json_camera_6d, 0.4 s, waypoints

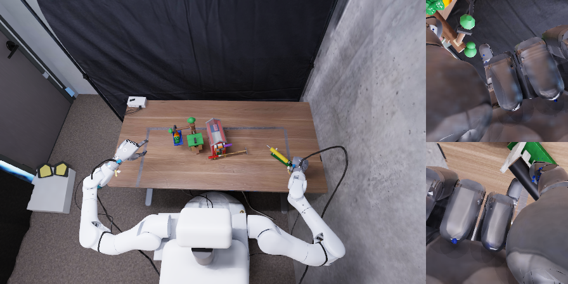R 509 153 1422, 17 39 90, -65 73 -19, 13, tips -53 -151 231, -51 -173 231, -28 -145 135, -6 -146 132, 13 -153 122. L -394 26 1294, 33 -24 91, 24 -91 -33, 50, tips -75 137 219, -75 198 220, -37 152 123, -16 154 122, 3 162 113. Camera 1455, -2 -46 -89
{"right": {"position": [0.509, 0.153, 1.422], "rotation": [0.738, 0.557, -0.380, -0.653, 0.733, -0.192], "gripper": 0.013, "thumb": [-0.053, -0.151, 0.231], "index": [-0.051, -0.173, 0.231], "middle": [-0.028, -0.145, 0.135], "ring": [-0.006, -0.146, 0.132], "little": [0.013, -0.153, 0.122]}, "left": {"position": [-0.394, 0.026, 1.294], "rotation": [-0.916, -0.322, 0.240, 0.236, -0.915, -0.328], "gripper": 0.050, "thumb": [-0.075, 0.137, 0.219], "index": [-0.075, 0.198, 0.220], "middle": [-0.037, 0.152, 0.123], "ring": [-0.016, 0.154, 0.122], "little": [0.003, 0.162, 0.113]}}

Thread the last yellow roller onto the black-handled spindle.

{"right": {"position": [0.548, 0.152, 1.434], "rotation": [0.709, 0.550, -0.442, -0.648, 0.754, -0.101], "gripper": 0.000, "thumb": [-0.053, -0.151, 0.231], "index": [-0.051, -0.173, 0.231], "middle": [-0.028, -0.145, 0.135], "ring": [-0.006, -0.146, 0.132], "little": [0.013, -0.153, 0.122]}, "left": {"position": [-0.394, 0.026, 1.294], "rotation": [-0.916, -0.321, 0.240, 0.235, -0.915, -0.327], "gripper": 0.052, "thumb": [-0.075, 0.138, 0.219], "index": [-0.075, 0.198, 0.220], "middle": [-0.037, 0.152, 0.123], "ring": [-0.016, 0.154, 0.121], "little": [0.003, 0.162, 0.113]}}
